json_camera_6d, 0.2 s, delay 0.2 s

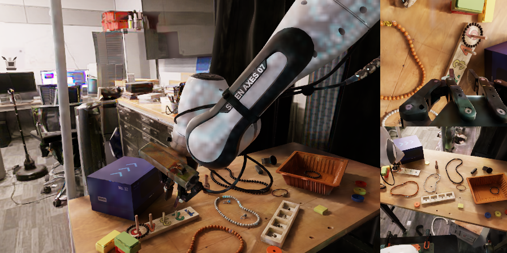R -45 193 662, -24 87 44, -77 -44 45, 24. Camera 466, -3 -97 -25
{"arm": {"position": [-0.045, 0.193, 0.662], "rotation": [-0.586, 0.228, -0.778, -0.774, -0.443, 0.453], "gripper": 0.024}}

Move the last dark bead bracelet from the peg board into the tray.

{"arm": {"position": [-0.102, 0.212, 0.644], "rotation": [-0.678, 0.204, -0.706, -0.693, -0.498, 0.521], "gripper": 0.024}}
